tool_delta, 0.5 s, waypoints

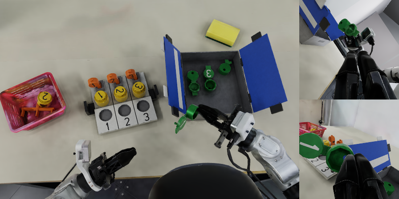R 124 531 214, -83 -8 55, 55 -19 81, 4. L -46 551 115, 83 -23 50, 10 -83 -55, 0. Camera 682, 0 91 41, 100 0 0

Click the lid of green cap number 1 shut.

R517476503507521478496 L451527534477510490500
